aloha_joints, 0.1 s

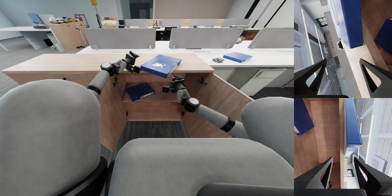R joints -8 52 -34 -130 -54 32 1, 580 -123 881, 97 24 2, -2 0 100, 59. L joints -33 31 -12 -87 -57 -30 -19, 714 140 956, 79 -57 -22, -3 33 -94, 89. Torso joints 480. Base. Camera 63 59 1219, 70 0 -72, 0 -100 0
[-0.570, 0.549, -0.210, -1.518, -0.995, -0.529, -0.334, 0.99, -0.132, 0.899, -0.599, -2.276, -0.947, 0.553, 0.015, 0.66, 0.480, 0.000, 0.000, 0.000]

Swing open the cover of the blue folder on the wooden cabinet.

[-0.583, 0.529, -0.216, -1.495, -1.018, -0.529, -0.324, 0.99, -0.124, 0.872, -0.603, -2.264, -0.981, 0.564, -0.006, 0.67, 0.480, 0.000, 0.000, 0.000]
